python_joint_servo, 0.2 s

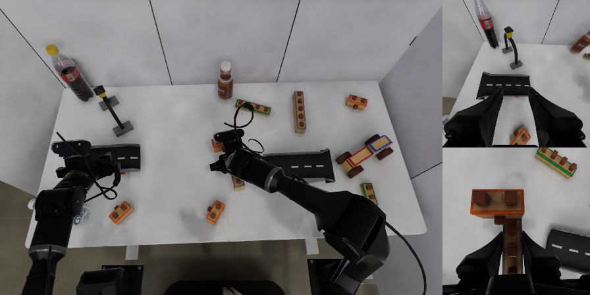R joints 49 106 -77 -25 49 50, 328 -29 69, 42 5 -91, 20 -98 3, 31. L joints 5 56 -44 2 33 -3, 299 332 183, 73 6 -68, 8 -100 0, 47. Camera 2 13 852, 43 -1 -90, -2 -100 0
right.servo_j([0.851, 1.849, -1.341, -0.431, 0.856, 0.874])
right.gripper.move(0.031)
left.servo_j([0.088, 0.982, -0.770, 0.031, 0.581, -0.054])
left.gripper.move(0.047)

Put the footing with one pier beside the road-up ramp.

right.servo_j([0.856, 1.816, -1.229, -0.557, 0.800, 1.137])
right.gripper.move(0.019)
left.gripper.move(0.048)
